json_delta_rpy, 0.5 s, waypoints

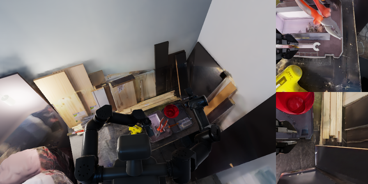R 543 -460 99, 36 14 -92, 33 -94 -2, 21. L 386 -112 65, 7 -20 -98, -33 92 -21, 8. Camera -89 -27 1395, 52 -2 -85, -6 -100 -2

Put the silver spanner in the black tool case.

{"right": {"position": {"x": 0.0, "y": 0.0, "z": 0.1}, "rotation": {"roll": 0.0, "pitch": 0.1, "yaw": 0.0}, "grip": 0.19}, "left": {"position": {"x": -0.4, "y": -3.2, "z": -17.3}, "rotation": {"roll": 0.1, "pitch": 0.2, "yaw": -0.1}, "grip": 0.00}}
